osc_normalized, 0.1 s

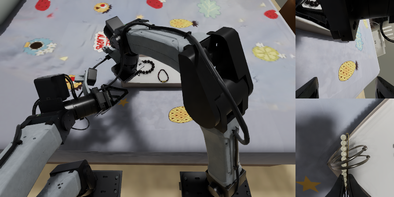R 368 97 78, 19 19 -96, 72 -69 1, 6. L 248 103 141, 53 -77 -35, -15 -49 86, 64. Camera -3 10 564, 50 1 -87, 1 -100 0

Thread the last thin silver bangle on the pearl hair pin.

[0.000, -0.001, -0.014, 0.000, 0.000, 0.000, 0.97, 0.000, 0.000, 0.000, 0.000, 0.000, 0.000, -0.30]
